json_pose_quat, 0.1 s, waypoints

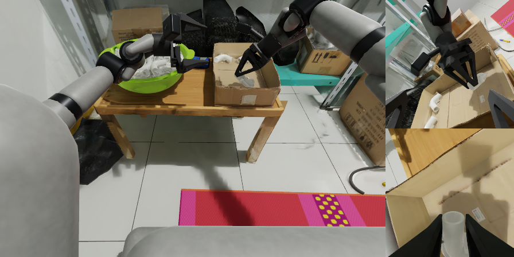R 622 -90 87, 3 63 -78, 83 -45 -33, 25. L 590 32 186, 14 -99 -7, -70 -5 -71, 89. Base. Camera 66 59 399, 70 0 -72, 0 -100 0
{"right": {"position": [0.622, -0.090, 0.087], "rotation": [0.286, -0.835, -0.439, -0.168], "gripper": 0.025}, "left": {"position": [0.590, 0.032, 0.186], "rotation": [0.215, 0.324, -0.655, 0.648], "gripper": 0.089}, "base": [0.000, 0.000, 0.000]}

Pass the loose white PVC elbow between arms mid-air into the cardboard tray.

{"right": {"position": [0.627, -0.086, 0.062], "rotation": [0.196, -0.850, -0.471, -0.136], "gripper": 0.014}, "left": {"position": [0.589, 0.032, 0.186], "rotation": [0.216, 0.329, -0.655, 0.645], "gripper": 0.090}}
